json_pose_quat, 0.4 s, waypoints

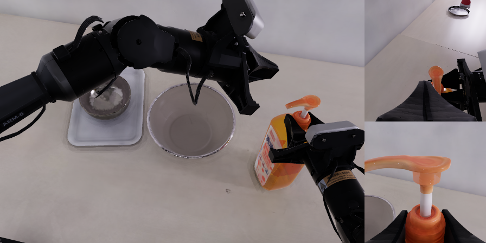R 350 -215 228, 91 35 -23, 35 -93 -3, 34. L 338 -122 366, 34 -83 -44, -92 -39 2, 0. Camera 18 -56 730, 49 10 -87, 20 -98 0
{"right": {"position": [0.350, -0.215, 0.228], "rotation": [0.122, -0.772, -0.133, -0.610], "gripper": 0.034}, "left": {"position": [0.338, -0.122, 0.366], "rotation": [0.300, 0.712, -0.463, 0.435], "gripper": 0.000}}

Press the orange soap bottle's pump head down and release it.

{"right": {"position": [0.349, -0.208, 0.267], "rotation": [0.137, -0.726, -0.143, -0.658], "gripper": 0.000}, "left": {"position": [0.332, -0.131, 0.366], "rotation": [0.303, 0.700, -0.481, 0.432]}}
